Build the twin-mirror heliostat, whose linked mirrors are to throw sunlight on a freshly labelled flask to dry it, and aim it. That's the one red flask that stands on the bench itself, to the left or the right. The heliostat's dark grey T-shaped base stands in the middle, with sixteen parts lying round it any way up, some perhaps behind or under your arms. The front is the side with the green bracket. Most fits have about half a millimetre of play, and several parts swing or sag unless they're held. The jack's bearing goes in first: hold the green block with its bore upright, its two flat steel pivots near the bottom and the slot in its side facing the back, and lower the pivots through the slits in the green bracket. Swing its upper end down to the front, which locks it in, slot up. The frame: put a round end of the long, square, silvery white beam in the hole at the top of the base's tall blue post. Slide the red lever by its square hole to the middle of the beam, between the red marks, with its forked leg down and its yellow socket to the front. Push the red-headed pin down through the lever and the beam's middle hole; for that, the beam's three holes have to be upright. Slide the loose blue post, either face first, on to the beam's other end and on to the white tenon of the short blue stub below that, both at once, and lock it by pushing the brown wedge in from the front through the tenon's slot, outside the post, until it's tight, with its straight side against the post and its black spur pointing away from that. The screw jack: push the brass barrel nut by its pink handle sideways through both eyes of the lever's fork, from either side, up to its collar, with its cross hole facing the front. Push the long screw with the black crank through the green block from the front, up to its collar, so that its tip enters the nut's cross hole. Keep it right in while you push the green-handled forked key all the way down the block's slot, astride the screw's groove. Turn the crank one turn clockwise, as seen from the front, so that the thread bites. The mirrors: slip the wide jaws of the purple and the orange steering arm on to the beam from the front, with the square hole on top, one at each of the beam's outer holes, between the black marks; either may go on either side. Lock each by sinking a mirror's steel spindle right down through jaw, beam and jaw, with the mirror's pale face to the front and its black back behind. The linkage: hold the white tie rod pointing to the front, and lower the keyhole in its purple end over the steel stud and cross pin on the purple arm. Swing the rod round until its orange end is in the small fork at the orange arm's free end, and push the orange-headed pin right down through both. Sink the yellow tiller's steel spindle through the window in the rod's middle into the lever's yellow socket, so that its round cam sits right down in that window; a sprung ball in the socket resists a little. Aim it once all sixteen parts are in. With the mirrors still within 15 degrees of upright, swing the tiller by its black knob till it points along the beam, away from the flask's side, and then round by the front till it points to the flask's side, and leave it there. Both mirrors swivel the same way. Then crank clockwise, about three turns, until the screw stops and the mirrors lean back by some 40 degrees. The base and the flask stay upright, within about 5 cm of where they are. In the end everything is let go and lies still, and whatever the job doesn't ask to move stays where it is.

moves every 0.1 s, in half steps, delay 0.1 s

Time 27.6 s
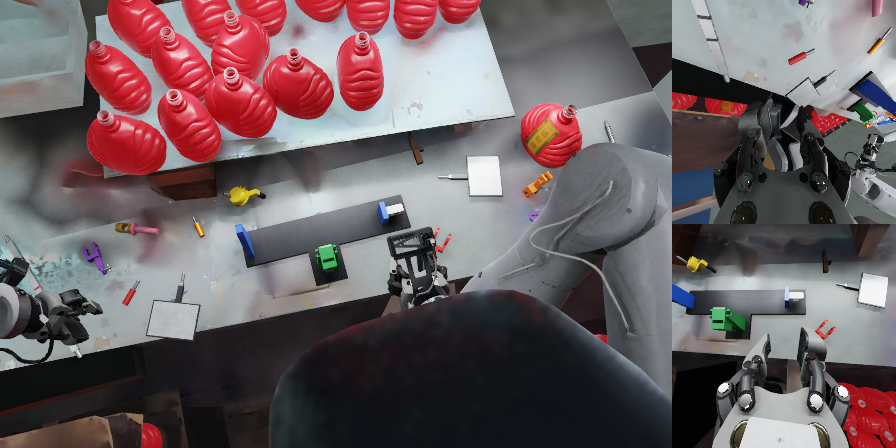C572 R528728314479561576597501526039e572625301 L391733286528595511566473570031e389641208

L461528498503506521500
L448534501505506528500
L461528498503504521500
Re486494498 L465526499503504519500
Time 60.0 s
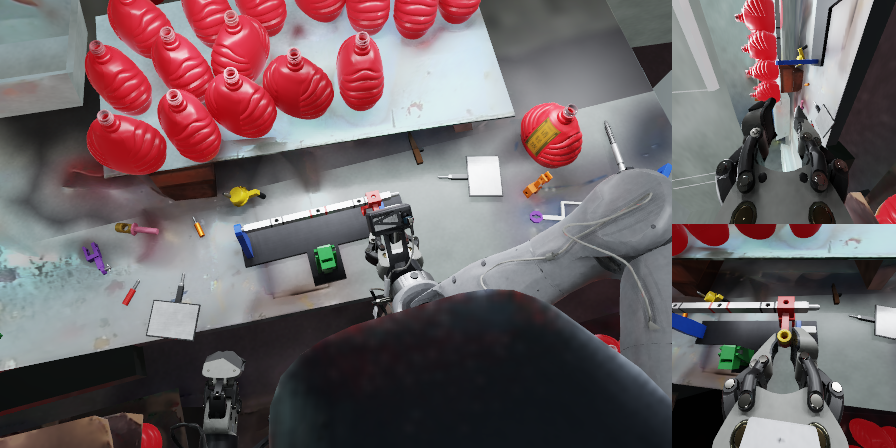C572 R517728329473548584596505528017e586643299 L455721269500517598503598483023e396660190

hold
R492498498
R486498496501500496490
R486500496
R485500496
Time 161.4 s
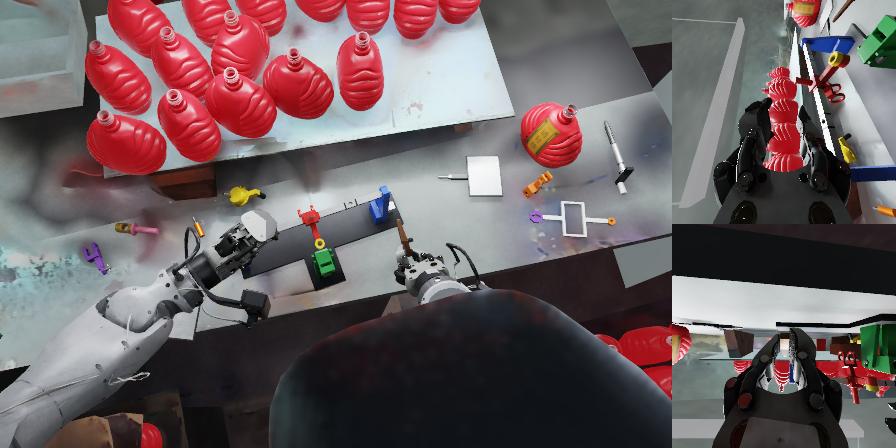C572 R532750321479573565406502467012e607695231 L473711321579506561499600491031e400653228

hold
hold
hold
hold
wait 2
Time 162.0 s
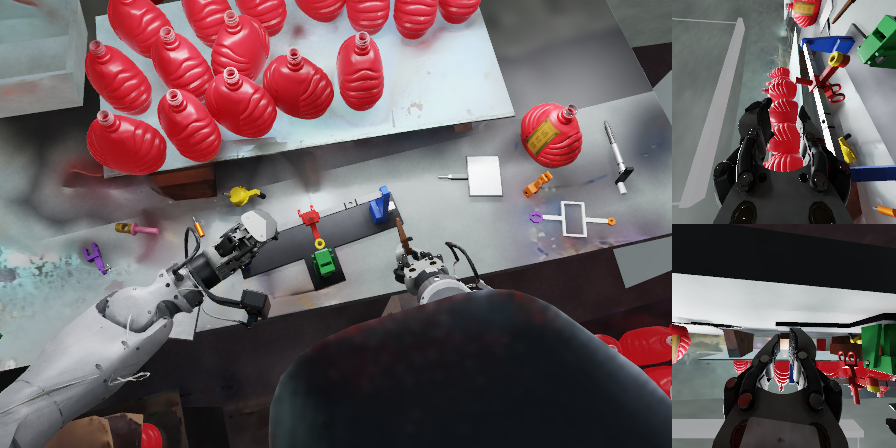C572 R532750321479573566406502467012e607695232 L473711321579506561499600491031e400653228

hold
R499500496488500497490
R501502490477498492490
R501494496473498491490
R502494499473498491490
R502492501473498491490
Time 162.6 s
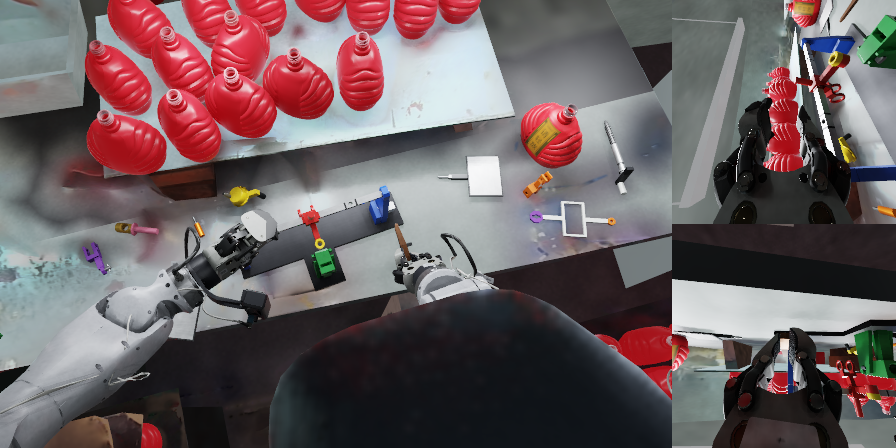C572 R532751318482584551406501466012e605696237 L473711321579506561499600491031e400653228

R502496499472498488490
R500496500474498489490
R498496501473498491490
R496496507481498495490
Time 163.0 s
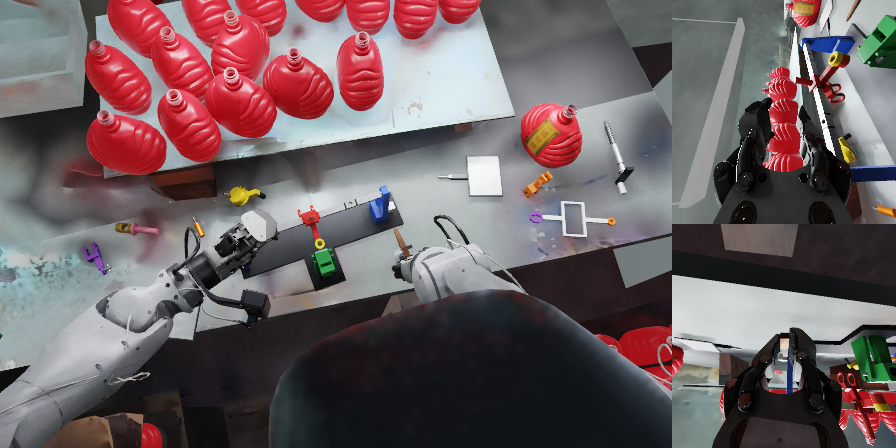C572 R533751317489594532407501464012e602695247 L473711321579506561499600491031e400653228

R495494517492500498490
R495498517495500497490
R494500515495500497490e500484539
R493498513e508480539
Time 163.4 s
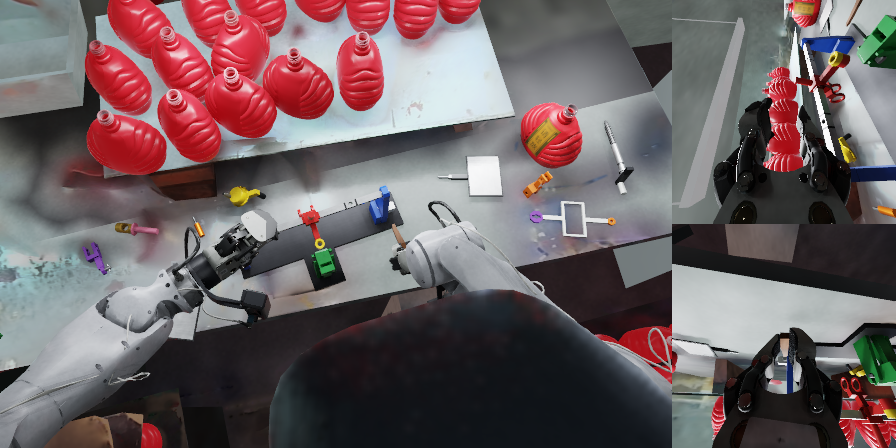C572 R532751319491597524407500463012e599694253 L473711321579506561499600491031e400653228

R505498512
R507500506
R504500501
hold
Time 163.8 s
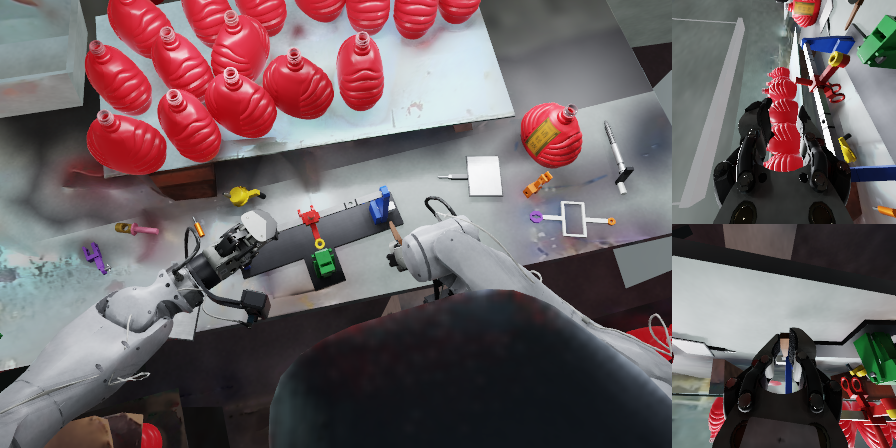C572 R531751320491597524407501463012e599692258 L473711321579506561499600491031e400653228

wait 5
R498500506498500501490
R496500509
R496500515
R492498514e504486526
